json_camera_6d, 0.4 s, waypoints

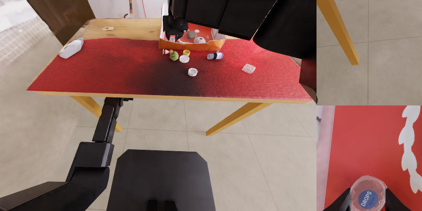R 68 -327 497, -2 13 99, 100 -3 2, 31. L -220 -101 634, -3 -50 87, 99 12 10, 99. Base. Camera 286, 0 -50 -86
{"right": {"position": [0.068, -0.327, 0.497], "rotation": [-0.035, -0.991, 0.127, 0.999, -0.032, 0.021], "gripper": 0.031}, "left": {"position": [-0.220, -0.101, 0.634], "rotation": [0.153, -0.858, -0.490, 0.988, 0.118, 0.101], "gripper": 0.099}, "base": [0.000, 0.000, 0.000]}

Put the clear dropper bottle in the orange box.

{"right": {"position": [0.068, -0.327, 0.497], "rotation": [-0.034, -0.991, 0.127, 0.999, -0.032, 0.021], "gripper": 0.047}, "left": {"position": [-0.220, -0.101, 0.633], "rotation": [0.153, -0.858, -0.490, 0.988, 0.118, 0.101], "gripper": 0.099}, "base": [0.000, 0.000, 0.000]}
